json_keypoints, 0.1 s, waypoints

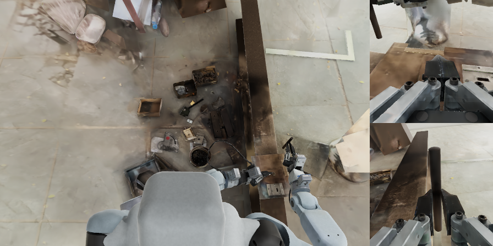R 440 -488 92, 98 -1 -22, -1 -100 -2, 11. L 306 -399 56, 21 -94 -27, -98 -22 1, 0. Camera -41 -15 1315, 43 2 -90, 1 -100 -1
{"right": {"points": [322.5, -487.1, 118.4, 439.8, -472.5, 92.1, 439.3, -503.9, 91.4]}, "left": {"points": [281.7, -285.9, 89.1, 296.6, -400.8, 56.3, 316.2, -396.5, 56.1]}}

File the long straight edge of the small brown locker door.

{"right": {"points": [327.4, -491.7, 117.1, 444.7, -481.7, 91.9, 444.7, -501.7, 91.9]}, "left": {"points": [272.1, -300.0, 82.5, 288.8, -414.4, 48.9, 308.2, -409.9, 49.0]}}
